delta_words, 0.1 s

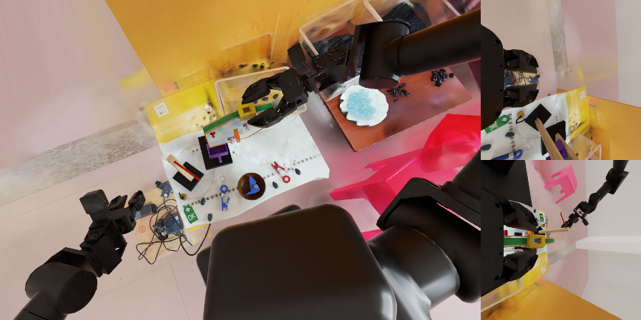R 23 577 298, -83 50 -23, -27 -1 96, 48. L -360 769 89, -16 77 62, 97 0 25, 27. Camera 900, 1 96 27, 100 -1 0

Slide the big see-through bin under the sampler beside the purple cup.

R right 11 up 8 away 4 tipaway 0 open 1 L open 1
